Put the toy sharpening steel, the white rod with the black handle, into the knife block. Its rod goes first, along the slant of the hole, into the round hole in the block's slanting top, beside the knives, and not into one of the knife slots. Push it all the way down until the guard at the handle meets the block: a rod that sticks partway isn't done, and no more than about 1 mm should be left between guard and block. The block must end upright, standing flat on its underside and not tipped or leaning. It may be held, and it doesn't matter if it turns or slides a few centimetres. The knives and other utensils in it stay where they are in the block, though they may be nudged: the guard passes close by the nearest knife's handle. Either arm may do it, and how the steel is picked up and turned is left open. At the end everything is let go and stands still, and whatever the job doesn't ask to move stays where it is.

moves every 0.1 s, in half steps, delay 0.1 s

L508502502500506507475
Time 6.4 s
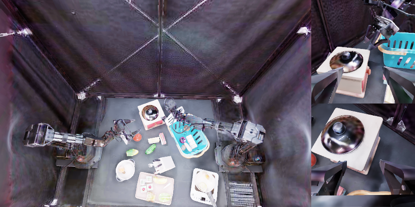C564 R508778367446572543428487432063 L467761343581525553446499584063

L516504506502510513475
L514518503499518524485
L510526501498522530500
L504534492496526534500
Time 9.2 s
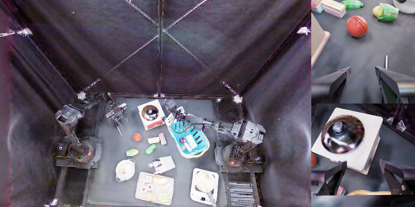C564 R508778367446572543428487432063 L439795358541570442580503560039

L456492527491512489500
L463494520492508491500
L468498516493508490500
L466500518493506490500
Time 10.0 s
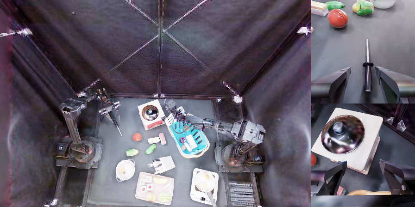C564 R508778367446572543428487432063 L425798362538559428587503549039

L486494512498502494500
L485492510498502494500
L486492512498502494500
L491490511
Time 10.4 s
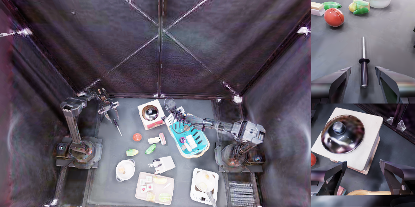C564 R508778367446572543428488432063 L422800363537557426588503547039

L497488509
L498488508
L499488510502498496500
L499486510504498495500
L501486509504498495500
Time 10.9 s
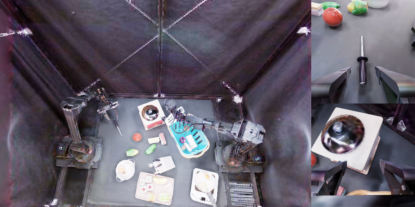C564 R508778367446572543428488432063 L421800363537556426589503546039

L500488507
L501490504
L501494502
L501496502
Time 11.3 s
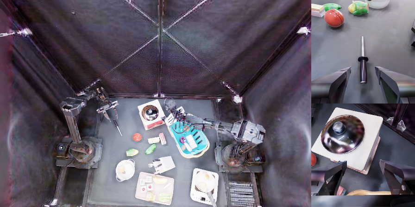C564 R508778367446572543428488432063 L421798364538556427588501547039

hold
hold
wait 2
L501514494497500499500
L502524492
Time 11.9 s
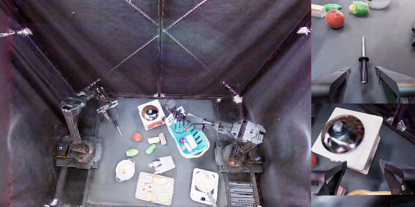C564 R508778367446572543428488432063 L422798364539557427588500547039

L502524492
L501526487
L501530483494500502500
L502530482493500500500
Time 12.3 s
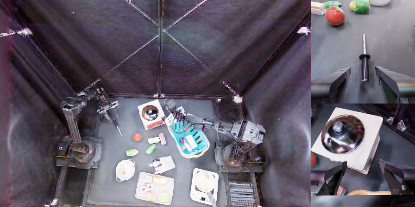C564 R508778367446572543428488432063 L422801364539557428588499547039

L502524484
L502522484
L501522483
L501522483
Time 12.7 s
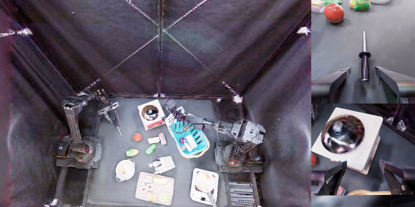C564 R508778367446572543428488432063 L422804364540556427588499548039

L502520484
L502518484
L500514486
L500510486
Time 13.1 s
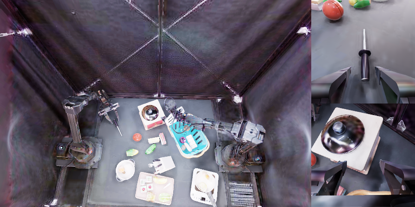C564 R508778367446572543428488432063 L422806363540556428588499548039

L500508486
L500508486
L500508486
L501506490
L503504493
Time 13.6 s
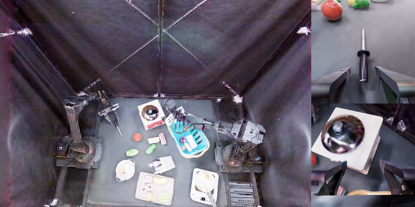C564 R508778367446572543428488432063 L422807362540555427588500548039

L502502496
hold
hold
hold
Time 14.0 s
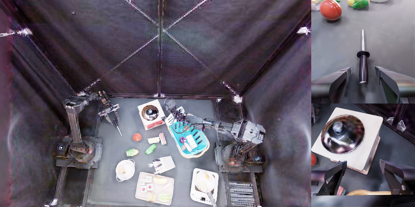C564 R508778367446572543428488432063 L423807362539555426588501547039

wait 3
L500500500501500502462
L500500500500498500462
L500500500500500500476
L498500501500500500487
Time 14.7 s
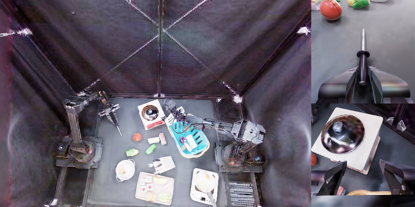C564 R508778367446572543428488432063 L423807361539555426588501547014

L498500501500500500487
L498500501500500500487
L505474497501502504490
L511450495501502509490
L538424485506508520490
L562412474511514531490
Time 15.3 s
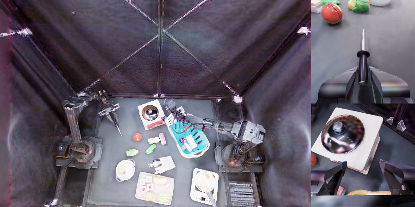C564 R508778367446572543428488432063 L424801360535557426588507547014

L577416464517520537490
L583424462521520536490
L575438460523516531490
L568446465524514525490
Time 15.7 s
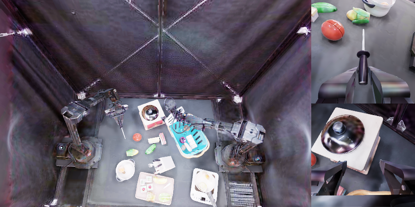C564 R508778367446572543428488432063 L437789351512569428589525539014

L557454470522510519490
L556456468524510518490
L557456463525508517490
L557456460526510514490
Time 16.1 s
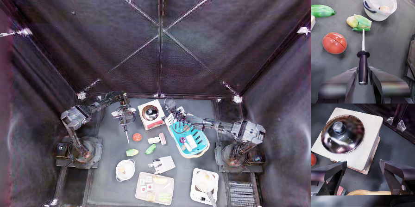C564 R508778367446572543428488432063 L446783344497577437586534538014

L558454454527510511490
L556454454528508510490
L556454451528506510490
L541464468521506503490
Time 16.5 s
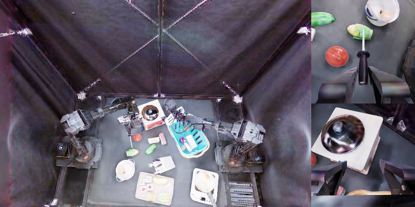C564 R508778367446572543428488432063 L453777336486584448584538539014

L540464466522504500490
L544460461526502500490
L550454445530504502490
L541462456522506500490
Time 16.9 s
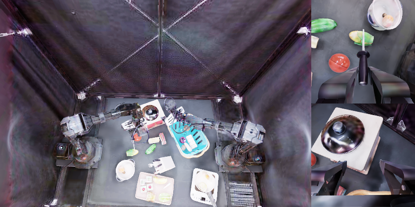C564 R508778367446572543428488432063 L459772327479590462582537543014

L541460456523504495490
L541458456524502493490
L545452441529504493490
L537460451522504493490
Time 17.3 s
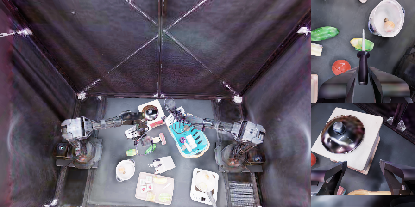C564 R508778367446572543428488432063 L464768319477593473582534546014

L536460452522502490490
L539456450526500488490
L542452436528502488490
L532462447521504488490
